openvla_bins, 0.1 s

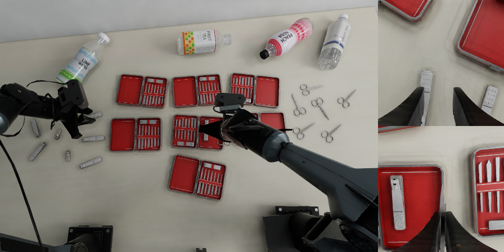R 111 15 664, 2 5 100, 100 7 -2, 5. L -318 -32 683, 37 12 92, 41 87 -28, 28. Camera 702, -1 -24 -97

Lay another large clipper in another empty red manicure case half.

127 128 130 128 128 129 0 124 128 129 129 129 131 71
